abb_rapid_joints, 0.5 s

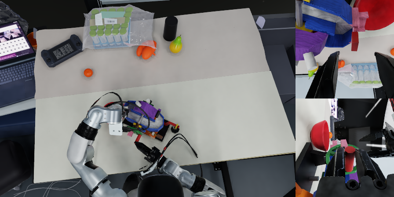R joints -10 -27 53 -32 -75 8 13, 216 80 116, 60 80 -1, 0 1 100, 12. L joints -89 60 -53 17 27 -67 -74, 347 144 170, 42 -3 -91, 8 100 0, 43. Camera 64 33 1021, 36 0 -93, -1 -100 -1
T_ROB_R: MoveAbsJ [-10.4,-26.6,53.1,-32.0,-75.1,8.4,13.1], vmax, fine, tool0;
T_ROB_R: g_MoveTo 12.4;
T_ROB_L: MoveAbsJ [-88.6,59.8,-53.2,17.0,27.4,-67.1,-74.2], vmax, fine, tool0;
T_ROB_L: g_MoveTo 43.1;

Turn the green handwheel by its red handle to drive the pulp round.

T_ROB_R: MoveAbsJ [-13.3,-23.7,52.8,-33.9,-75.1,9.6,18.3], vmax, fine, tool0;
T_ROB_R: g_MoveTo 0.0;
T_ROB_L: g_MoveTo 43.7;
